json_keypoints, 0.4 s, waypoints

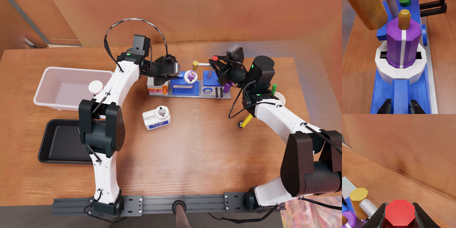R 492 -127 222, 74 64 -18, 65 -76 0, 20. L 484 10 140, 11 -82 -57, -97 5 -25, 14. Camera 68 36 801, 35 0 -94, -3 -100 -1
{"right": {"points": [402.8, -204.0, 243.7, 479.2, -111.9, 222.0, 505.2, -142.1, 221.9]}, "left": {"points": [471.6, 107.7, 208.3, 468.0, 10.6, 135.9, 500.8, 8.9, 144.4]}}

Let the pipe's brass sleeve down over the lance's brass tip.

{"right": {"points": [401.7, -204.7, 246.1, 479.2, -113.6, 226.5, 502.1, -139.5, 226.8]}, "left": {"points": [477.5, 105.3, 180.7, 476.6, 6.3, 112.3, 496.5, 5.0, 116.9]}}
